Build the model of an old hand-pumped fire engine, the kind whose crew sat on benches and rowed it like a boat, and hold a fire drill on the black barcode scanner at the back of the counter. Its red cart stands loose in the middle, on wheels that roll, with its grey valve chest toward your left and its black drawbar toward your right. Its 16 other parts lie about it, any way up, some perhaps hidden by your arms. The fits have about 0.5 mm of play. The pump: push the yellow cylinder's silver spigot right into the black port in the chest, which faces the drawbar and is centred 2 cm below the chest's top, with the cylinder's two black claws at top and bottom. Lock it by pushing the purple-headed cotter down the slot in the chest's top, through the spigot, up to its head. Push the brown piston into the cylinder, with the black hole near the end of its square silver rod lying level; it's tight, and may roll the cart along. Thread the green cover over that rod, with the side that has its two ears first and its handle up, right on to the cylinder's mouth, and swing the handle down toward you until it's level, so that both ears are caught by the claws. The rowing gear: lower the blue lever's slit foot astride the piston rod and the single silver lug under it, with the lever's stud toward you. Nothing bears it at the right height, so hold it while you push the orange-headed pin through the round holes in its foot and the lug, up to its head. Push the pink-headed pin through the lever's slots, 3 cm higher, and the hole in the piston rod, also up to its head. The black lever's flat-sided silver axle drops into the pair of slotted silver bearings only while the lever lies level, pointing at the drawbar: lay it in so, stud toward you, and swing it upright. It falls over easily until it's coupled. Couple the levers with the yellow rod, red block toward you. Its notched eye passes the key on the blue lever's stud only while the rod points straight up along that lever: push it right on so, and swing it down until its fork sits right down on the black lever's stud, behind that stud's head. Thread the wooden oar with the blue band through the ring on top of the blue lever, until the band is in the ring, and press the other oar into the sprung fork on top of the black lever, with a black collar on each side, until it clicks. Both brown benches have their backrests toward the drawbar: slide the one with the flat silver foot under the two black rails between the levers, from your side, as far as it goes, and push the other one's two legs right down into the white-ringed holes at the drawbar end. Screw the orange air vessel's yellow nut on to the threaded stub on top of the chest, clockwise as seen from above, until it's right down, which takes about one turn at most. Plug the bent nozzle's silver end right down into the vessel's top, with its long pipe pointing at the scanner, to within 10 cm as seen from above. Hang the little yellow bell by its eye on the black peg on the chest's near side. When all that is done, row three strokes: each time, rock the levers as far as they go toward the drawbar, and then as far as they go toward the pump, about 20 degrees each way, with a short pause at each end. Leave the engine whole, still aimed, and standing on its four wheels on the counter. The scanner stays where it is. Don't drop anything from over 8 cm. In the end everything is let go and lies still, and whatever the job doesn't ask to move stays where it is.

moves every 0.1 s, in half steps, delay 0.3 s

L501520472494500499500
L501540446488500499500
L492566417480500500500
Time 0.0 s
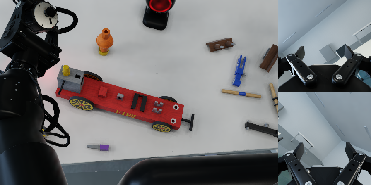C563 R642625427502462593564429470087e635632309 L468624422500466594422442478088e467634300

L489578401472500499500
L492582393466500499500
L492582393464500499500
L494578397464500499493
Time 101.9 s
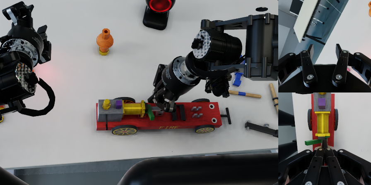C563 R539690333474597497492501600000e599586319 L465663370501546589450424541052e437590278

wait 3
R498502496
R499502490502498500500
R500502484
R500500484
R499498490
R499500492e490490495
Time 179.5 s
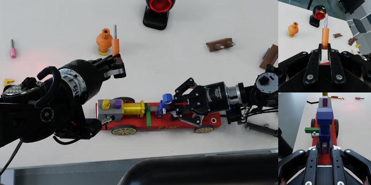C563 R548699333414550493491499600020e630615317 L512653341549553570418555516015e433589268

L572566422475514490490
L568570424475512490490
L565576430473508489490e528576543
L554582443474504494490e531584535
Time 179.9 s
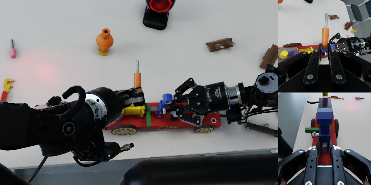C563 R548699333414550493491499600020e630615317 L528669327559560554424563513015e438598282

L545586454478500496490
L538576461482500498490
L534564463484500498490
L531554465486500497490e522562502
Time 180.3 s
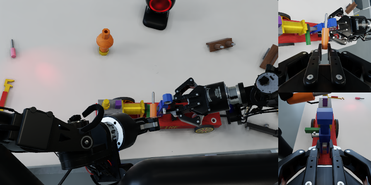C563 R548699333414550493491499600020e630615317 L539683316564564542428569506015e443610290

L531550465488500497490e519564494
L531554471488498499490
L532560477486498499490
L520548502492500499490
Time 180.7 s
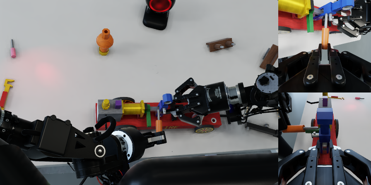C563 R548699333414550493491499600020e630615317 L545695310565567536429570499015e449622293

L510536521
L502518520e497520486
L504506502e493518485
L499506492
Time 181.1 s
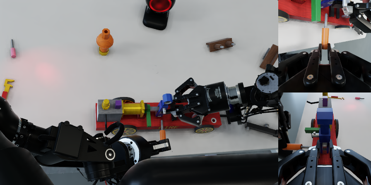C563 R548699333414550493491499600020e630615317 L549705309565569532429570495015e453630293

L499504494
hold
hold
hold
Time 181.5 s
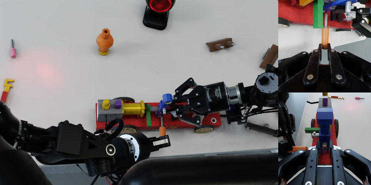C563 R548699333414550493491499600020e630615317 L550707311565568532429570495015e453633292

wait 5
R500502500
hold
hold
hold
hold
L500502500498498500490
L498502500498496500490
L498502500498494500490
Le494518483
L500502500e494518481
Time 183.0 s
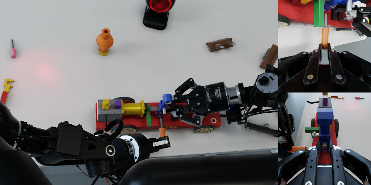C563 R548699333414550493491499600020e630615317 L550707310565569532429570494015e453633291

L498504500
L498502502
L499498510
L499498510
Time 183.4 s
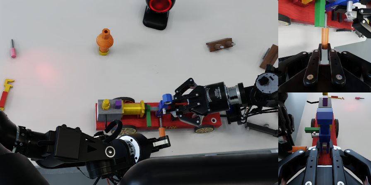C563 R548699333414550493491499600020e630615317 L550707310565569533429570492014e452635289

L499498512e495512487
L501498512e495514485
L497504506
L497502508
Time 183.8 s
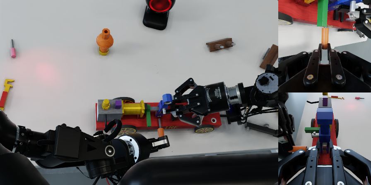C563 R548699333414550493491499600020e630615317 L550707311565569533429570492014e452635289

L497500512
L497500514
L499500514
L498498516
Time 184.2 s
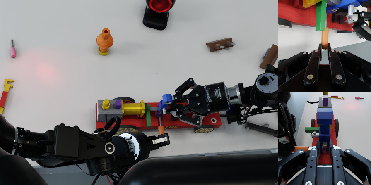C563 R548699333414550493491499600020e630615317 L550707312565569533429570491014e452636288

L498498516e497510490
L498498516e497510490
L496498518
L494498520504494500490
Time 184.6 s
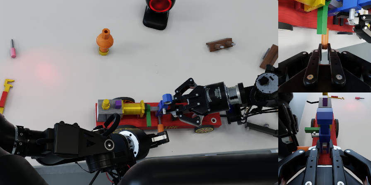C563 R548699333414550493491499600020e630615317 L549708313565569532429570491014e452636288

L494498524504494500490
L494496526504494500490
L493498529504496500490
L500500500500500500490
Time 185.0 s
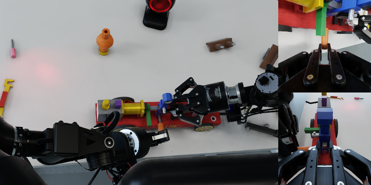C563 R548699333414550494492498600020e630615317 L550707314565569532429570491014e451637287

R500500496 L500500500
R500500496
L499500506
L500500504
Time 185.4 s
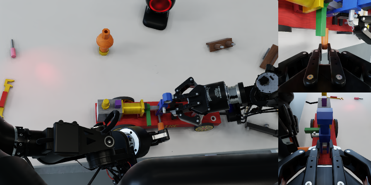C563 R548699333413550494492498600020e630615317 L550707314565569532430571491014e451637287

L497498508500502500490
L495498512500506500490
L494498516
L496498520504498500490
L496498522504494500490e497512488
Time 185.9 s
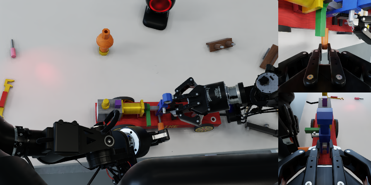C563 R548699333414550493491498600020e630615317 L550707314566569531430571491014e451637287

L496498524504494500490e497514488
L496498524
L497500514
L496500518
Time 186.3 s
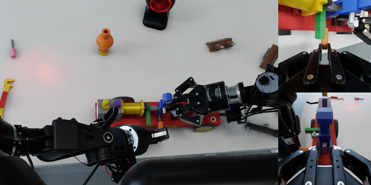C563 R548699333413550493491498600020e630615317 L549707316566569531430571492014e451637287

L494500522
L492494523
L488488525506498501490
L485488527506498501490e489502487
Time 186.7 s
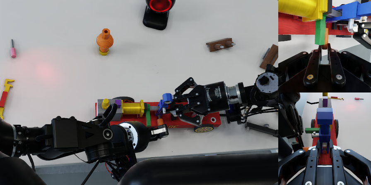C563 R548699333413550493491498600020e630615317 L549707317566569530430571492014e451637287

L487490529504500502490e493504489
R502504500 L494494520
R502504500 L494494520
R502504498 L496494520
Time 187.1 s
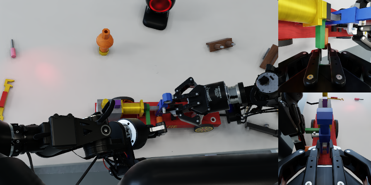C563 R548699333413549493491498600020e630615317 L548707318566569530429571493014e450637286

R502504498 L496494520
L496494520
R502502498 L496494518
R502502498 L496494518
R502504498 L496494518
R502504498 L496494518504496498514
R502502498 L496494518504496498509
R500502498 L494494518504496498507
R500502498 L495500510
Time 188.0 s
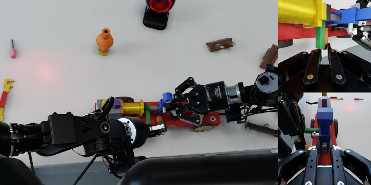C563 R548699333413550493491498600020e630615317 L548707319566570529429570493015e450637286

L495500510
L495500510
L495500510
L495500510
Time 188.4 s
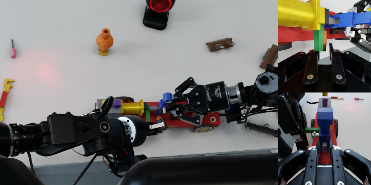C563 R548699333413550493491498600020e630615317 L548706320566568530430571493022e450637285

L495500510
L495500510
L495500510
L495500510
L495500510
L495500510
L496500496
L498500484
L500502474
L503504466
L503504472
L502504478
L501504490
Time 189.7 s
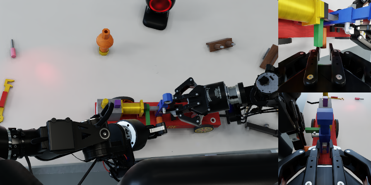C563 R548699333413550493491498600020e630615317 L548705318566568532430571494022e449638284

L501504494
hold
hold
hold
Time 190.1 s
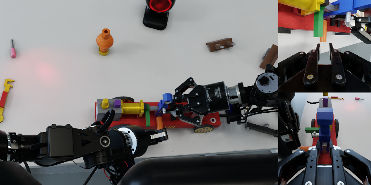C563 R548699333413550493491498600020e630615317 L549706314566568532430571493022e449639283

hold
hold
hold
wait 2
R502500502 L500500500500500500477
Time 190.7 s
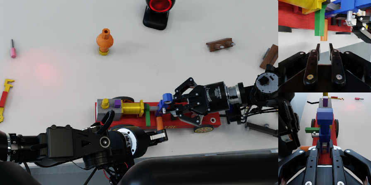C563 R548699333413550493491498600020e630615317 L549706314566568532430571493022e449639283

R502496504 L500500500500500500477
R500496502 L500500500500500500488
R500498504
R500498504
R500498504
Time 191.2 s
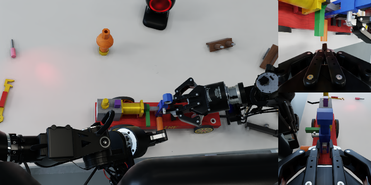C563 R548699333414550493491499600020e630615317 L549706314566568532430571493000e449639283

R500498504
R499498506
R500498504
R500498504
R500498504
R500498504
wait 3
L499500506
L499500512
L499498510
L501496512
L500496516
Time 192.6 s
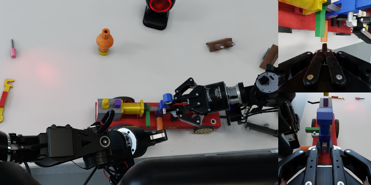C563 R548699332414550493491499600020e630615317 L548707314566569531430571493000e449639283

L500496516
L501496510
L501496506
L499496506
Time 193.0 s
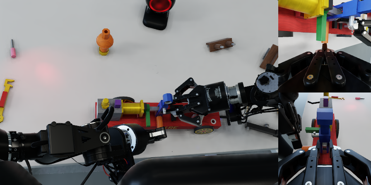C563 R548699333414550493491499600020e630615317 L548707316566569531430571493000e449639283

L499496506
L499496506
L499496506
L500498504
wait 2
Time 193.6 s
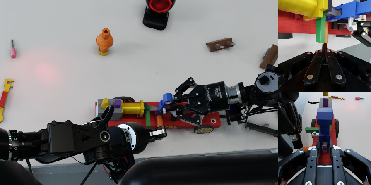C563 R548699333414550493491499600020e630615317 L548707316566569531430571493000e450639284

hold
L499500506
L501500508
L503500508
L503498510
L501498508
L500500500
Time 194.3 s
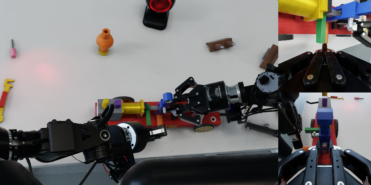C563 R548699333414550493491499600020e630615317 L548707317566569531430571493000e450639284

hold
L500500498
L500500496
L498500496
